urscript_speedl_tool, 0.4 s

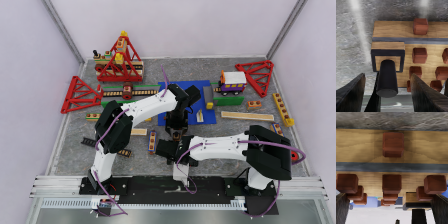R 41 806 283, 2 94 34, -100 0 7, 77. L 11 779 327, -1 100 0, 100 1 -6, 43. Camera 850, -3 87 49, 100 3 0

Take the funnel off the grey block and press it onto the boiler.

speedl(in_tool([0.000, 0.000, 0.000, 0.00, 0.00, 0.00]), a=5) # right
rq_move(67) # right
speedl(in_tool([0.000, 0.001, 0.029, 0.00, 0.00, 0.00]), a=5) # left
rq_move(131) # left
